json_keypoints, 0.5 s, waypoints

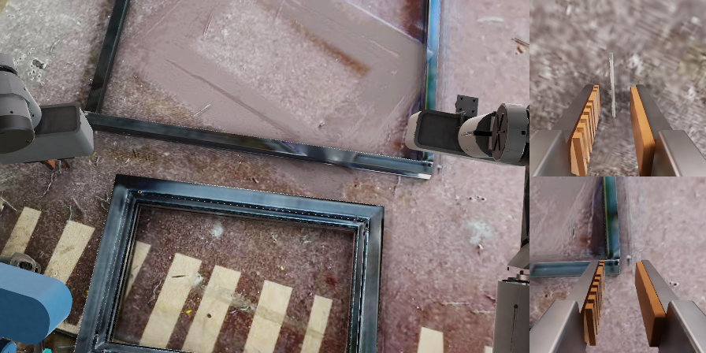R 604 -408 134, 44 3 -90, 8 -100 1, 17. L 463 153 17, 8 3 -100, 39 -92 0, 17. Camera 120 -267 960, 40 10 -91, 27 -96 1
{"right": {"points": [550.8, -411.6, 241.2, 602.2, -389.3, 133.4, 605.2, -426.5, 133.7]}, "left": {"points": [454.3, 149.3, 136.7, 470.6, 136.4, 17.1, 456.3, 170.1, 17.1]}}

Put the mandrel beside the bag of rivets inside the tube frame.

{"right": {"points": [550.9, -411.3, 239.1, 601.9, -388.8, 131.2, 604.9, -425.7, 131.3]}, "left": {"points": [454.2, 149.7, 132.5, 470.8, 136.9, 12.9, 456.2, 170.7, 12.9]}}
